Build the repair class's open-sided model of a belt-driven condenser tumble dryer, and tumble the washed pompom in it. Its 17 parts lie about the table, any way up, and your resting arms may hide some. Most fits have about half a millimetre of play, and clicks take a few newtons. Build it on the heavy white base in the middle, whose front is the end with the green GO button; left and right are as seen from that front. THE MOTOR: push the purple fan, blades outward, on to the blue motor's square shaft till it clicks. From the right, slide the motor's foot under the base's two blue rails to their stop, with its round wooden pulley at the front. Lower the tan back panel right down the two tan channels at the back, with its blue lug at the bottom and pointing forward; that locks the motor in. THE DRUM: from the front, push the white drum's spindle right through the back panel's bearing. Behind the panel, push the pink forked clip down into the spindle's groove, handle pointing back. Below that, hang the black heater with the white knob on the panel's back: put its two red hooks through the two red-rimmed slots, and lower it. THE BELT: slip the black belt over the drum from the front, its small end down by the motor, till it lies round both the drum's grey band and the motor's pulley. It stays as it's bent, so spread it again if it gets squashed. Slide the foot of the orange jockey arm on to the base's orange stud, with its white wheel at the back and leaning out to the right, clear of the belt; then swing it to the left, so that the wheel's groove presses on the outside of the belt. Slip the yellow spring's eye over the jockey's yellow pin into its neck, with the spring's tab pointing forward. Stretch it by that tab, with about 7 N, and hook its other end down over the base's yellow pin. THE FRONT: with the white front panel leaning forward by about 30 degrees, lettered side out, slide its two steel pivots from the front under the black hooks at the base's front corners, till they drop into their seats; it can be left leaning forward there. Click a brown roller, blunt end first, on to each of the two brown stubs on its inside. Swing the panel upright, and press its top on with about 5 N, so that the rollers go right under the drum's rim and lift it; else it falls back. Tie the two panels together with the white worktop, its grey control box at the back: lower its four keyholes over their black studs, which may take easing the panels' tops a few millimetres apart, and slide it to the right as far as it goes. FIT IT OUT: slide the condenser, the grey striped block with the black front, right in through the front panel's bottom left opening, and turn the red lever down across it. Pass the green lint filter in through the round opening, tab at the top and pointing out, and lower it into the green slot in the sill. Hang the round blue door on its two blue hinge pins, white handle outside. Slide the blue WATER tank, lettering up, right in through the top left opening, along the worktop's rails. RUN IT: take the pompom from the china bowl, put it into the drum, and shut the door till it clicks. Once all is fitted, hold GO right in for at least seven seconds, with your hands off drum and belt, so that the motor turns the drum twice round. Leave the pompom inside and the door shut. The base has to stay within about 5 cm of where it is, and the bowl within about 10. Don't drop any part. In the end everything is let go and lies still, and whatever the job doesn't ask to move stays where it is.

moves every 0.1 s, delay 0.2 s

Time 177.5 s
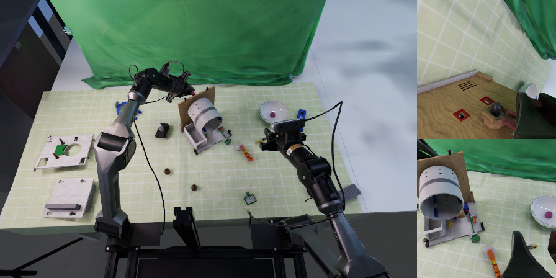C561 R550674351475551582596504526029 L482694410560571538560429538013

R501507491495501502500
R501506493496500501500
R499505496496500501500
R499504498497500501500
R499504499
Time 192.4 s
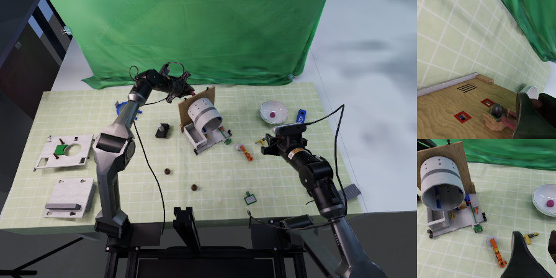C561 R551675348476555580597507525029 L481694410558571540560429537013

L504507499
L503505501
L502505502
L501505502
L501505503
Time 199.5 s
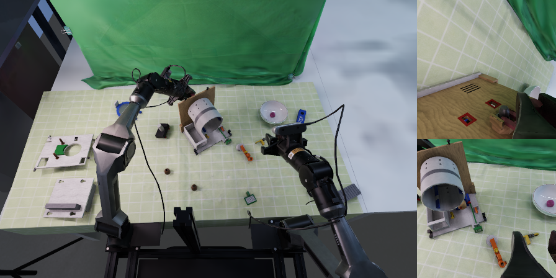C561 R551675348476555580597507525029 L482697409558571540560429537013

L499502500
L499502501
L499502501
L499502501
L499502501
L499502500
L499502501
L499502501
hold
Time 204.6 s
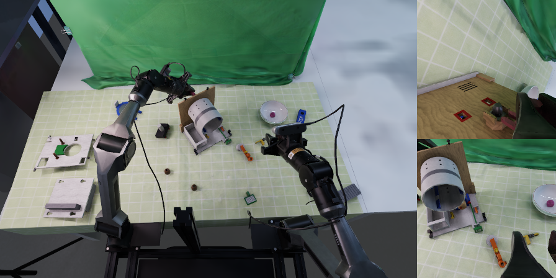C561 R551675348476555580597507525029 L482695409558572539560430538013

L503501498
L502503499
L501503500
L500502500
L500501501
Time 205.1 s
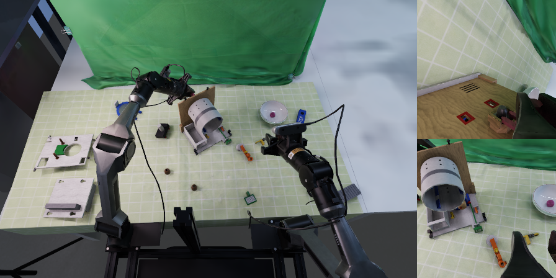C561 R551675348476555580597507525029 L482696410558571540559430539013

L499502501
L499502502
L499502502
L499502503
L498502503
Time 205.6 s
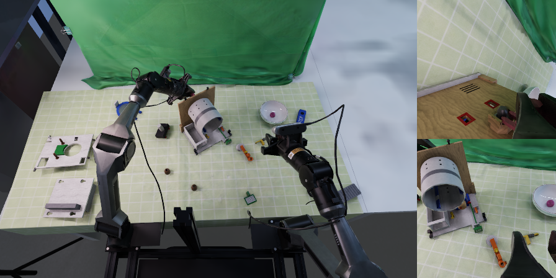C561 R551675348476555580597507525029 L482696410558571540560429538013

L500503501
L502503498
L503504497
L504506496
L503505496
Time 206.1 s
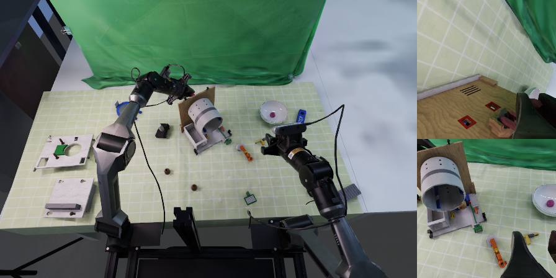C561 R551675348476555580597507525029 L481697410558571540560429538013

L502505497
L502505497
L502505497
L502505497
L502505497
L502505497
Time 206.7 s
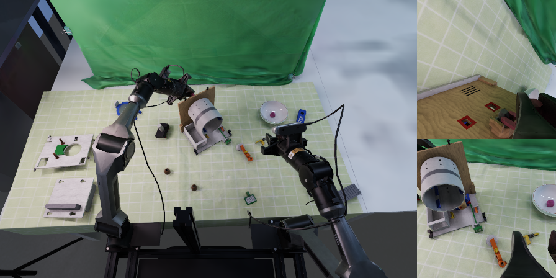C561 R551675348476555580597507525029 L481697410558570541559429538013

L502505497
L502505498
L502504498
L502504498
L502504498
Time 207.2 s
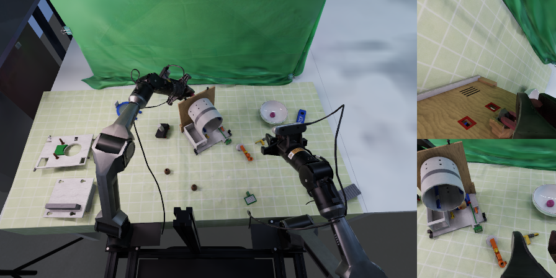C561 R551675348476555580597507525029 L482697410558570542559429537013

L502504498
L502504498
L501503498
L501503498
L501503498
L501503499
L501502499
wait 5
L500500499
L500498499
L501496499
L501495499
L502495497
L502496496
L501496498
L500496499
L498496501
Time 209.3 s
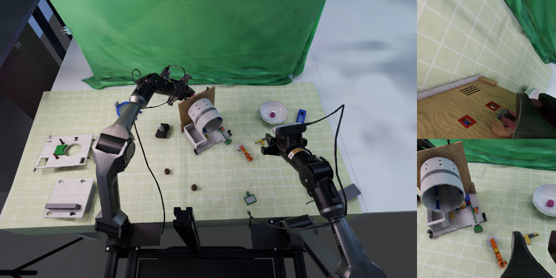C561 R551675348476555580597507525029 L482697410558570542560429537013

L498496502
L497496503
L496496504
L496496504
L495496503
L496496502
L497496501
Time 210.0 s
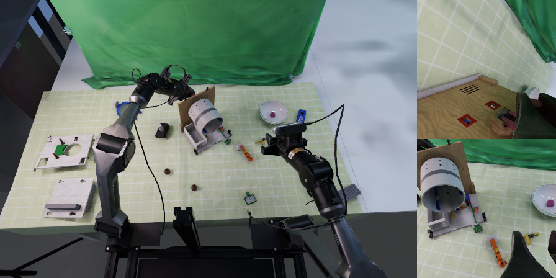C561 R551675348476555580597507525029 L482697410558571541560429537013

L498496500
L498496499
L499496498
L500496498
L501497499
L502497500
L500497502
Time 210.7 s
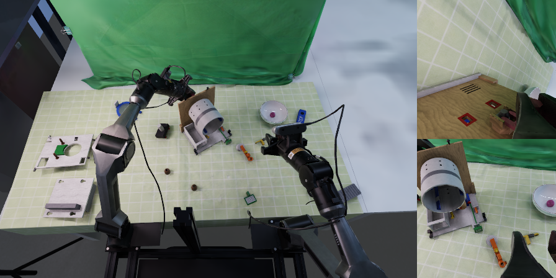C561 R551675348476555580597507525029 L482697409558570541560429537013

L499497502
L499497503
L498497505
L497497506
L496497506
L496498506
L496499505
L496500504
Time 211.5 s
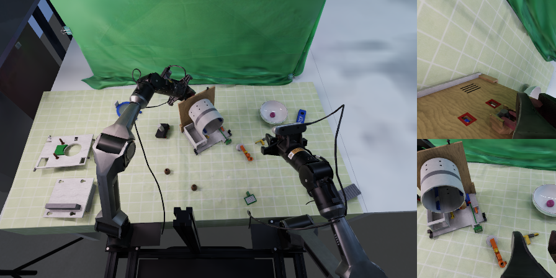C561 R551675348476555580597507525029 L482697409558571540560429537013

L496501504
L496502503
L496502503
L496501503
L496502503
L496502503
L496501503
L497501503
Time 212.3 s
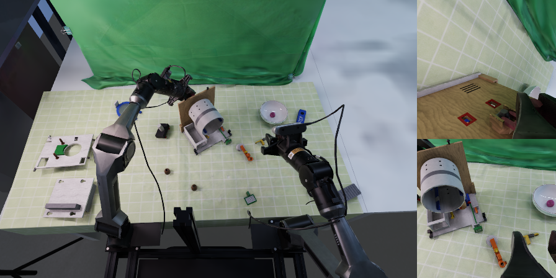C561 R551675348476555580597507525029 L482697409558570540560429537013

L497501503
L497501502
L497501502
L498501502
L498501502
L498501502
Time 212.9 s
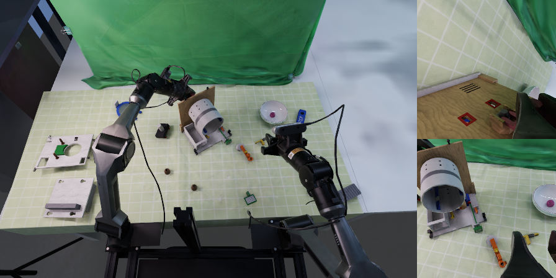C561 R551675348476555580597507525029 L482697409559570541559429537013

L498501501
L499501501
R494500505501498500496 L500497501
R488501510502497501500 L500494500
R478501518504494503487 L500491500
R469504525505493504488 L500489500
R470505524504493504494 L500488500
R467508522503493504492 L500488500
R465511521503493504492 L500489500
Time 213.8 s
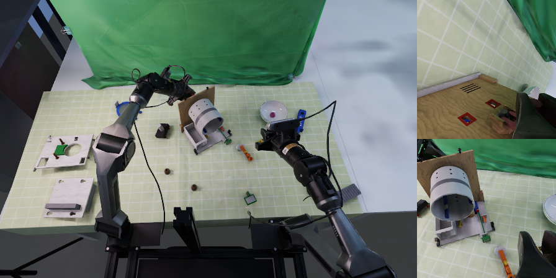C561 R543675354468550581594509532015 L482697409558571540560429538013

R468511519503494503500 L500489500
R466512518503494503495 L500488500
R464516517502494503500 L500488500
R467513514502494503500 L500490500
R466514512504494503500 L500490500
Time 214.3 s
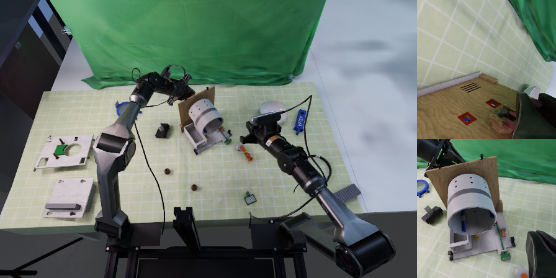C561 R529680362459546579591512540000 L482697409558571539560430539013

R466515511505494503500 L500491500
R467514509506495503500 L500491500
R478512505503496503500 L501492500
R482512502502497502500 L501493500
R483512501502497501500 L501493500
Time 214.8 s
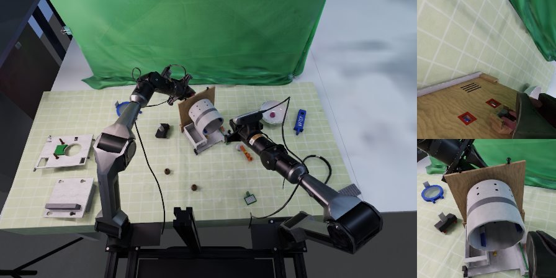C561 R517684367453539579588514546000 L482697409558572539561430538013

R483513500503497500500 L500494500
R485512500502497500500 L500494500
R488511500502498500500 L501495500
R489510499 L501495500
R490510499501498500500 L501497500
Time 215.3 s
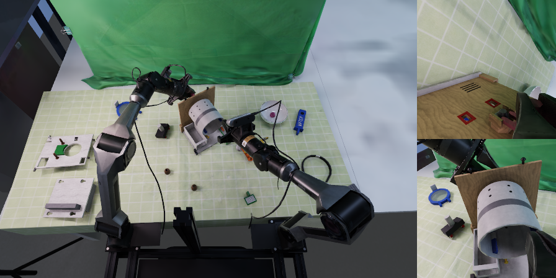C561 R511687368450536579586515548000 L482696409558571540560430538013

R490510499
R490510499501498500500
R492509498
R496508498
R497507497
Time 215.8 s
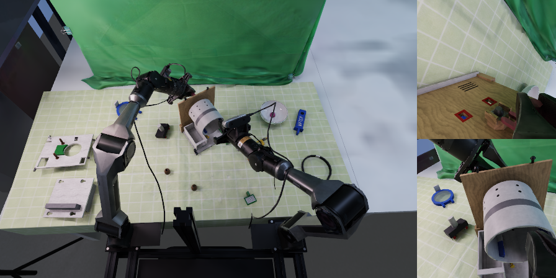C561 R508688369448534579585515550000 L482695409558571540560430537013

R498507497
R498507497
R498507497
R498505498
R498503499
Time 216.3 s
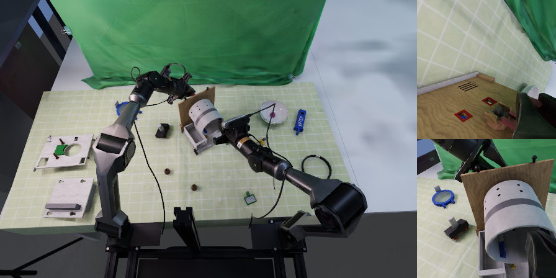C561 R508689368448534579585515550000 L482695409558571540560430537013

hold
hold
hold
hold
R498501503
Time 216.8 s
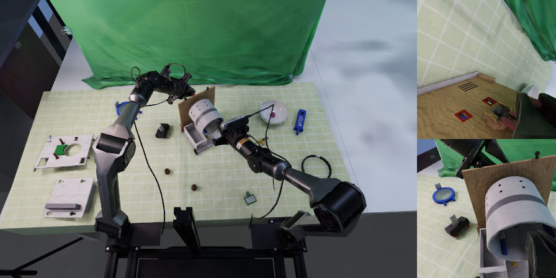C561 R507690368448534578585515550000 L482695409558571540560429537013

R496502506
R495502508501499500500
R494499510
R493497512
R494496512502500502500
R496495510
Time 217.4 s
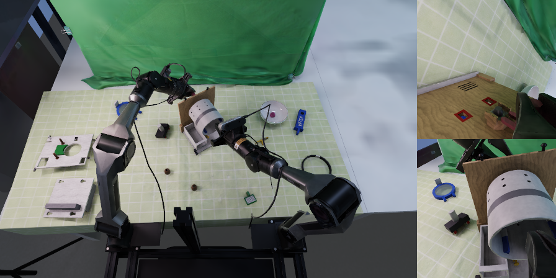C561 R505693369447535577584514552000 L482695409558571540560429537013

R497494510
R497493511
R497493512
R497493512
R499493510
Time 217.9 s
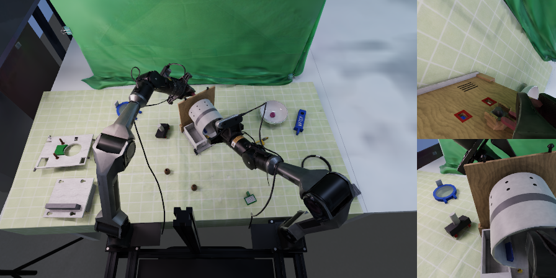C561 R503694372446535577584514553000 L482695409558571540560429537013

R500494508
R501495506
R502495506
R502495506
R502495506
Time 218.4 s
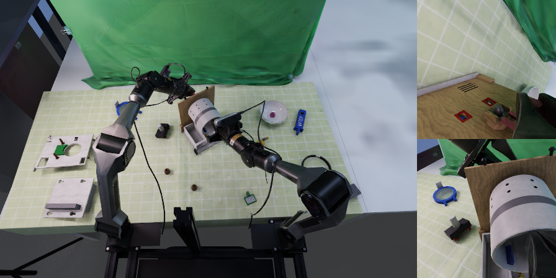C561 R502693373446534577584514553000 L482695410558571541560429537013

R501496504
R501498502
hold
hold
hold
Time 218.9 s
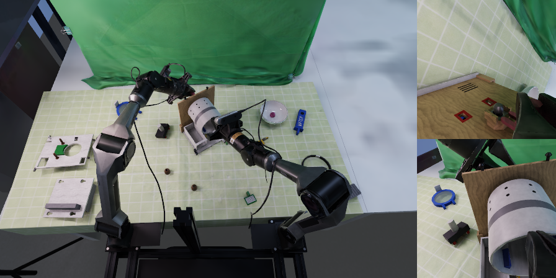C561 R502692375446533578584514552000 L482695410558571541560429537013

R499500501
R499500502
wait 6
L499502500
L499504501499499499490
L499505501
L499505501
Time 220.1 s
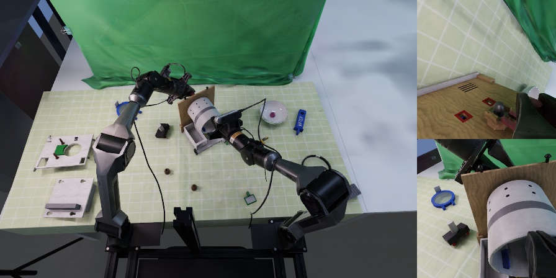C561 R502692375446533578584515552000 L482695409558571540560429538013

L499506502
L499507502
L499508501
L499508501
L500506501
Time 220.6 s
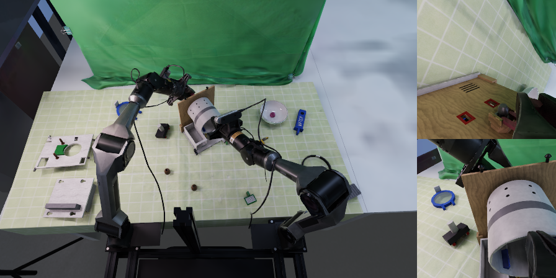C561 R502692375446533578584515552000 L482697410559570540558429540013

L500504501
L500504501
L499503501
L499503501
L500503501
L500502501
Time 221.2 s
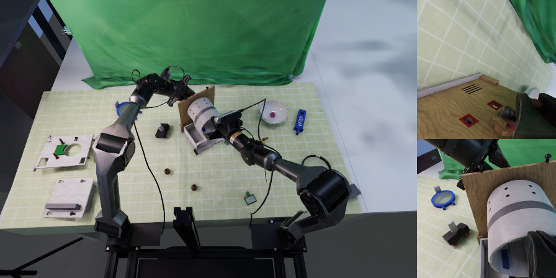C561 R502692375446533578584515552000 L482698410559570540558429539013

hold
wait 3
L500501500
L500504500
L500505500
L500506500
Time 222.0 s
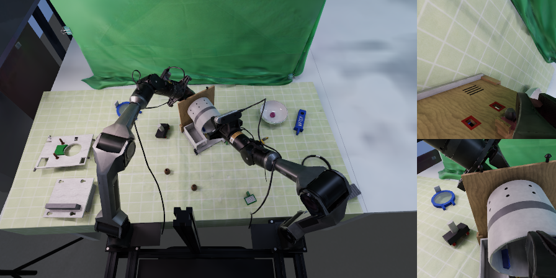C561 R502692375446533578584515552000 L482700410558571540559429539013

L500504500
L500503500
L500503500
L500503499
L499503500
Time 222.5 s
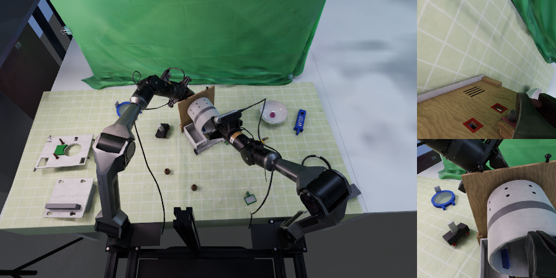C561 R502692375446533578584515552000 L482700410559570541558429538013

L499503500
L499503500
L500503500
L500503499
L500503500
L499502500
L499502500
L500502500
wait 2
L499502500499501501514
L499502500499501501509
L500501499499501500505
L501494499
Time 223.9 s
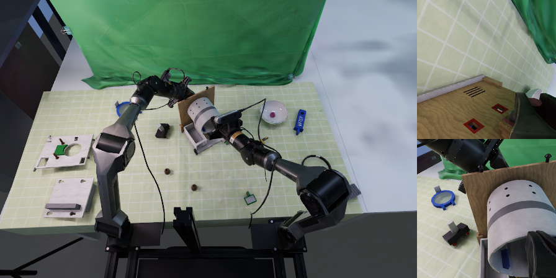C561 R502692375446533578584515552000 L482702410558571540559430539023

L502495498
L502496498
L502496499
L501496500
L501496500
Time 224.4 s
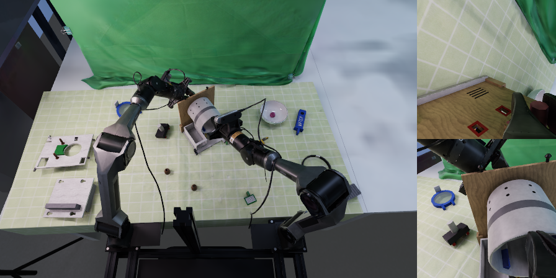C561 R502692375446533578584515552000 L482702410558571540560430539022

L501497501
L501497501
L500497501
L500497501
L500498501
L500498501
L500498501
L500498501
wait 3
R501500497 L498497499
R503500494 L496495497
R507500488 L492490494
R510499482 L487486490
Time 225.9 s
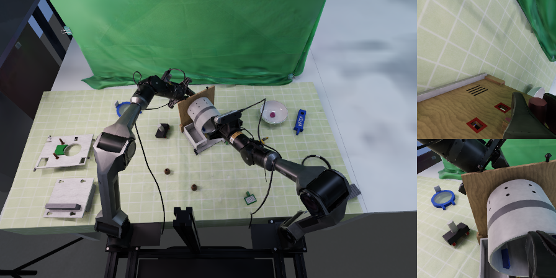C561 R502692375447534578584514552000 L482701409559571539559429539022

R516495480500500500500 L484484487
R520490481500501500500 L483484485
R528484483497503499500 L486479487499500500500
R536481486496505497500 L490474489501500500500
R533484489496504497500 L493477491502500500500
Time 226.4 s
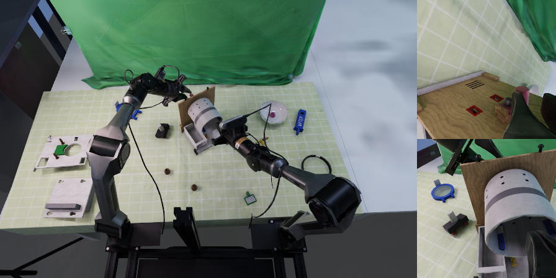C561 R509692369448536577585514551000 L477693406559570541559428538022

R534487487495504496500 L499475497507498499500
R537489484493505496500 L503475503511496499500
R535490484493505496500 L505478506512495499500
R536486484496505497500 L506482506514495499500
R536480485499505498500 L507486504514495499500
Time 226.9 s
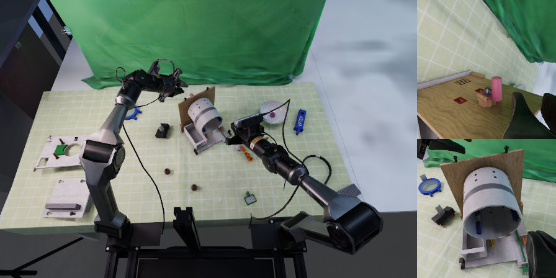C561 R523687364457546577590513543000 L476682406559563550556423532022

R534477486501505499500 L506489504514495500500
R534479482500505498500 L505489503515494500506
R534481478499506497500 L503489501515493500506
R531483478499506497500 L501490500514493500500
R531485476498507497500 L499492499514493501500
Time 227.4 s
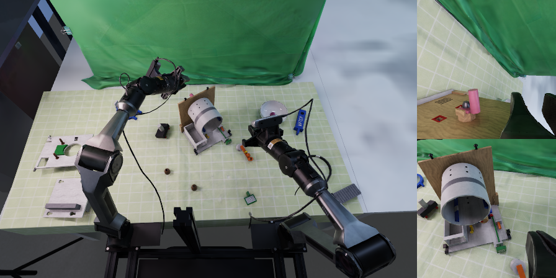C561 R538681358465550579593510535000 L478677408554552566553418521027

R533486473497507497500 L496494498514493502500
R530487474497507497500 L495495497512493502500
R518490482499504498500 L495502491511493504507
R507492490 L494509484510493506507
R503493496 L487508485514491507507
